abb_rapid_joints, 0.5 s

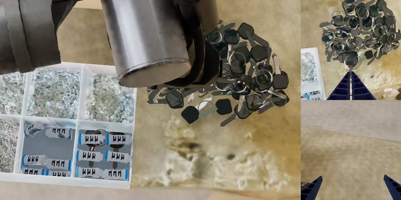R joints -23 -39 -9 -105 -46 66 -96, 542 -318 146, 80 21 -57, 26 -96 1, 103. L joints -86 29 -67 -84 78 75 17, 396 -69 91, 13 -24 -96, -3 -97 24, 5. Camera 151 7 854, 27 -4 -96, 5 -100 6
T_ROB_R: MoveAbsJ [-23.3,-39.0,-9.2,-104.9,-45.7,66.5,-95.7], vmax, fine, tool0;
T_ROB_R: g_MoveTo 103.4;
T_ROB_L: MoveAbsJ [-85.9,29.3,-67.1,-83.8,78.3,75.2,16.8], vmax, fine, tool0;
T_ROB_L: g_MoveTo 5.4;

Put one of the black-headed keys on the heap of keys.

T_ROB_L: MoveAbsJ [-83.6,18.2,-69.9,-67.8,72.3,65.4,21.7], vmax, fine, tool0;
T_ROB_L: g_MoveTo 0.0;
